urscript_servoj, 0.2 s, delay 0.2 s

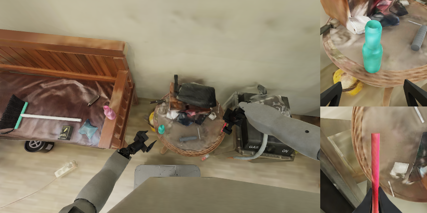R joints -26 -50 72 74 52 21 45, 426 -353 182, -1 1 -100, 54 84 0, 8. L joints -12 22 -29 -62 4 -22 22, 345 115 122, 57 -67 -48, -76 -65 1, 79. Torso joints -217. Base. Head 0 68. Camera 159 60 1115, 37 0 -93, 0 -100 0
servoj([-0.4542, -0.8766, 1.2507, 1.2834, 0.9092, 0.3650, 0.7839]) # right
rq_move(233) # right
servoj([-0.2056, 0.3772, -0.5053, -1.0756, 0.0708, -0.3860, 0.3788]) # left
rq_move(30) # left
set_torso([-0.217])
set_base([0.000, 0.000, 0.0000])
set_head([0.0000, 1.1936])

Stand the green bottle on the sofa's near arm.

servoj([-0.4418, -0.8964, 1.2273, 1.3125, 0.9114, 0.3650, 0.7982]) # right
rq_move(255) # right
servoj([-0.1833, 0.3548, -0.5139, -1.0277, 0.0626, -0.4047, 0.3762]) # left
rq_move(31) # left
set_base([0.000, 0.000, -0.0007])
